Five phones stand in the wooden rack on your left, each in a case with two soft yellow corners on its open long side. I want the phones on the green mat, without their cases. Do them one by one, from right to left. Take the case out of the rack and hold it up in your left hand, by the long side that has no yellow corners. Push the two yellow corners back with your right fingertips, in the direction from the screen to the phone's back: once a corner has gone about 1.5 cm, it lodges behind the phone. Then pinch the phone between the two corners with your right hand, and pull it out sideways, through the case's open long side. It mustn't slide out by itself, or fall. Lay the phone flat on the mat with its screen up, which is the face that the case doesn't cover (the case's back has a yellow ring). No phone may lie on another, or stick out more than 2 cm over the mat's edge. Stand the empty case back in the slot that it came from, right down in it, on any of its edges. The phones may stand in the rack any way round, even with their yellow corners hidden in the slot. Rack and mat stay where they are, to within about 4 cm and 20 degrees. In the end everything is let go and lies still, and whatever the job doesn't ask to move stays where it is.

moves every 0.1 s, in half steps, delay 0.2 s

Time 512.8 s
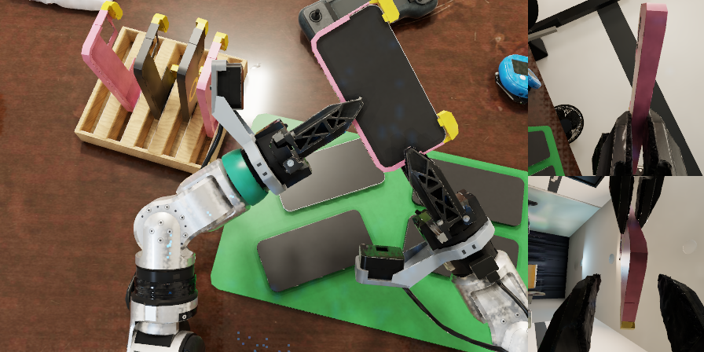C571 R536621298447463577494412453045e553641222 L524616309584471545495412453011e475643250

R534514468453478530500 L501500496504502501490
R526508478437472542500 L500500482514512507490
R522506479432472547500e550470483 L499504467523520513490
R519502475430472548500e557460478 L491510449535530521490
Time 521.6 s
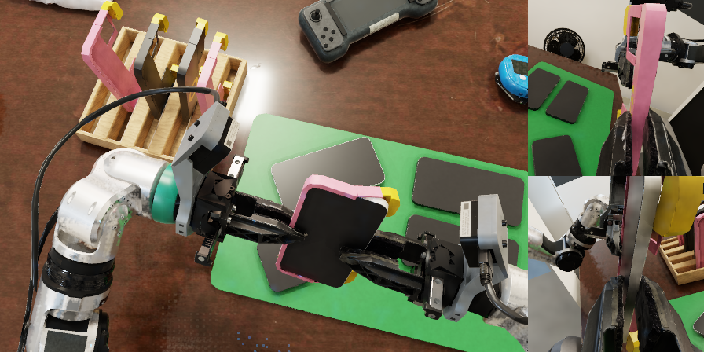C571 R520623276405497530527539588007e577619219 L510624280596500472474461412011e451637256

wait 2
R505500497 L498500500
R513500495 L496500501
R532500489 L489498504
R548502488 L483500508
R558502485 L478500511e469484500
R563500487 L476498511e465482501
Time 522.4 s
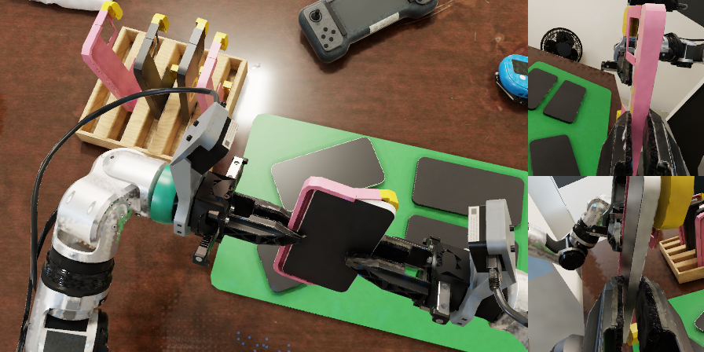C571 R523623275405496530526540588007e578618217 L510624279595499470472460413011e450637256

R570500483500504500493 L479498519503490497490
R574498484500508502493 L482500530505484493490
R558502494488526513493 L493500553514466487490
R537502502479540525493 L503500573521450481490
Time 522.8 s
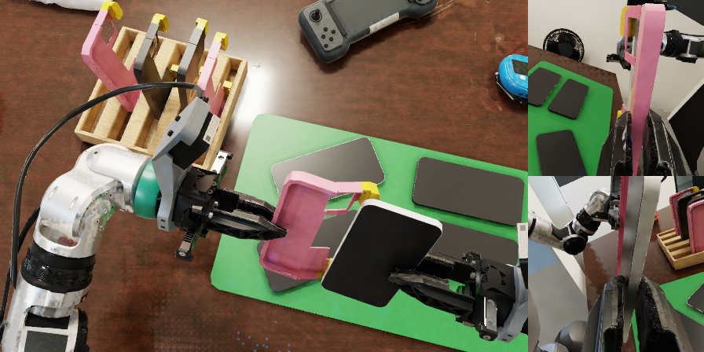C571 R534625272405497531527542587007e579615212 L506623281596498472473462412011e447636256

R522506508470550533493 L506502587526438478490
R519504510470554533493 L499498590530434477490
R522510509468556533493 L486494587530434477490e524526470
R524514507469556535493 L477492583528434480490e525522472
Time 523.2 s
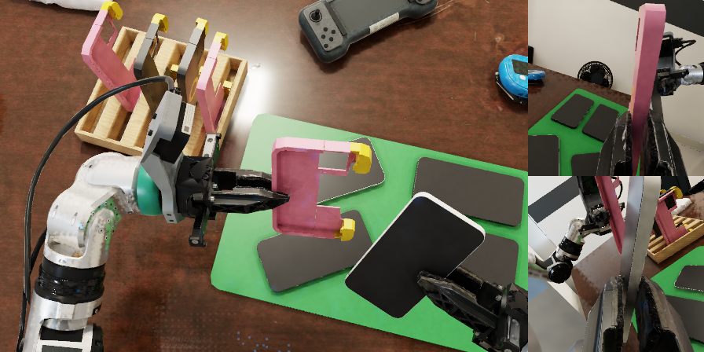C571 R541629271417493556541561568007e578614204 L507623291599486496492474404011e450640252

R529520502469556535493 L465488575528434478490
R530526496468556533493 L460486570528434478490
R532534489468556533493e456522440 L448486562528434478490
R532536485468556533493e447528442 L442486553526436478490
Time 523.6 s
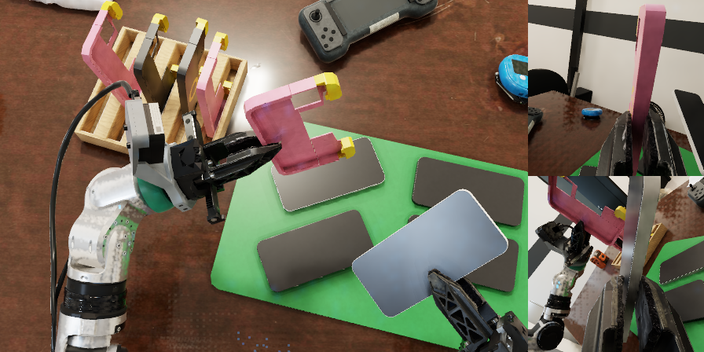C571 R546635272445495583545582535007e574616193 L504620303590467527525488404011e456644247

R532544479466556532493 L430488544526434478490
R529548471466552532493 L420488536526434478490
R527552465466554532493 L398494538521438485490
R524556460466554534493 L379496544514442491490
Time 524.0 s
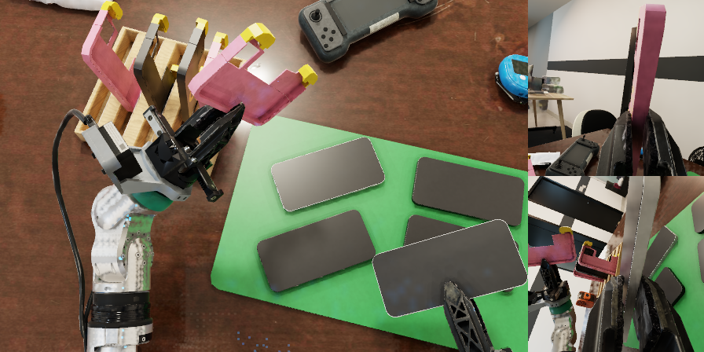C571 R552644268479508597533594499007e565620183 L493617312568447551558496418011e463646243

R518562461466552532493e425524467 L364498552507450496490
R511566465466552532493e420532480 L354500554502454500490
R502566479469544527493 L347504551498456500490
R497564488472536522493 L347506549498458498490
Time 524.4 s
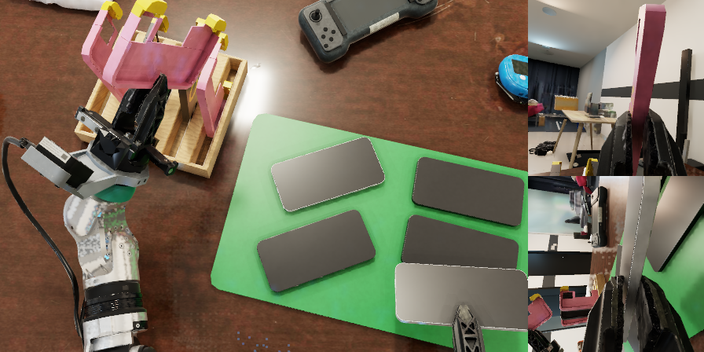C571 R558655262511529595505595470007e554624178 L472616319545438564581498441011e463645246

R492552493484520512493 L360520544488462503490
R492540493493508504493e469516507 L372536542480466504490
R491520496498498498517e475506499 L428574534458478513490
R492504500502496498517 L478604529441490519490
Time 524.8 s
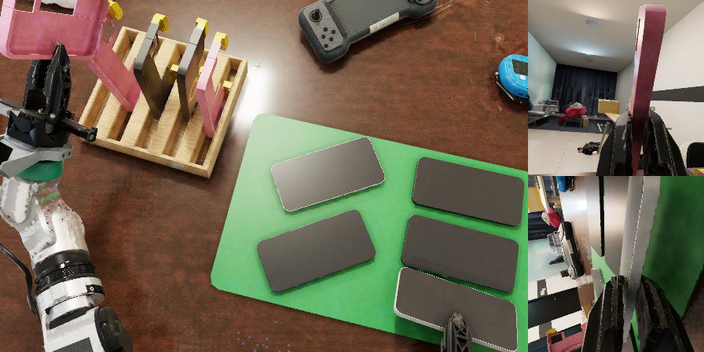C571 R559666261526545585484589457007e545630179 L446617327529440575593498462011e454641253

R491496496501496496513 L513618524432498525490
R488498490 L523612524432502525490
R486498483 L519598521441500523490
R482498475 L514590516449500521490
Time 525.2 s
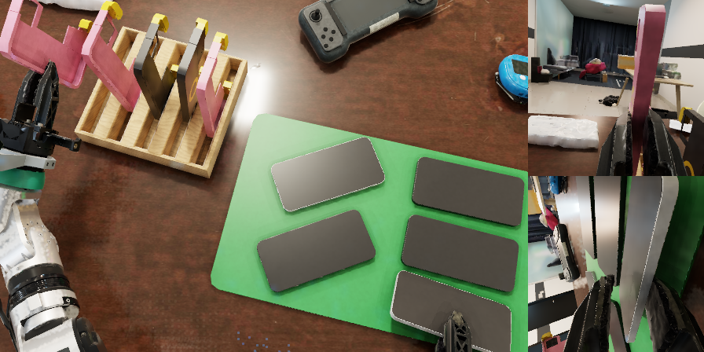C571 R559668260526546585484589457023e542631180 L440634331528471591595494469011e449640250

R480496474 L504574509471498516490
R478496474504494499500e473480479 L497562505486498511490
R479494480504494499500e472484484 L493552504495498507490
R484494485503494497500 L492554502493498508490
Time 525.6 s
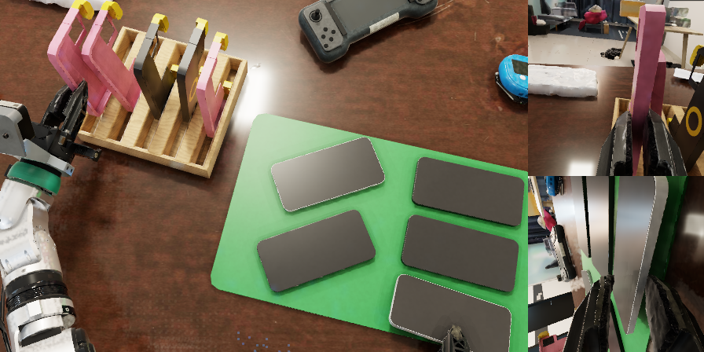C571 R558669256527546584484589456024e540629177 L443649333531496595595494469011e448640249

R488496492502494498500 L493554497491498506490
R487498495 L494552493487498505490
R489500496 L498528492493500506490
R489500496 L500510498497500507490
